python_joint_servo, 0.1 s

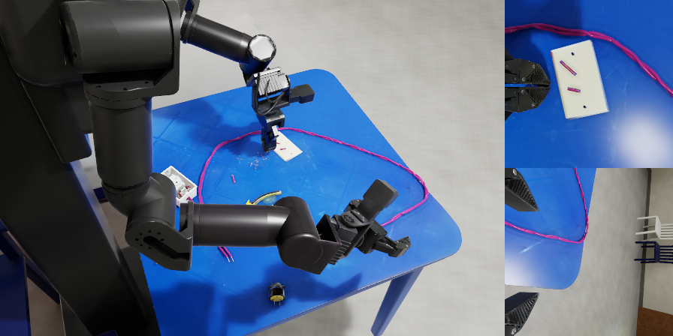R joints 5 -8 -17 -90 8 21 36, 484 -341 159, 79 22 -58, 26 -97 -1, 103. L joints -30 12 -44 -57 86 53 55, 362 91 26, -1 1 -100, 3 -100 -1, 3. Camera -17 -745 1040, 23 59 -77, 93 -36 0
right.servo_j([0.091, -0.140, -0.303, -1.563, 0.139, 0.360, 0.625])
right.gripper.move(0.103)
left.servo_j([-0.519, 0.204, -0.763, -1.001, 1.497, 0.926, 0.962])
left.gripper.move(0.003)

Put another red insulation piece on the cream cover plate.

left.servo_j([-0.590, 0.237, -0.807, -0.996, 1.464, 1.018, 0.875])
left.gripper.move(0.000)
